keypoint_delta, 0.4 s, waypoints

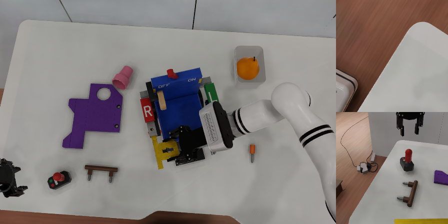R 9 803 152, -74 65 -17, -23 0 97, 44. L -371 809 78, 8 100 4, -46 0 89, 47. Camera 920, 0 95 30, 100 0 0

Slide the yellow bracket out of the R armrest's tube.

R515500443491500542511501457 L500500500498500504502500496
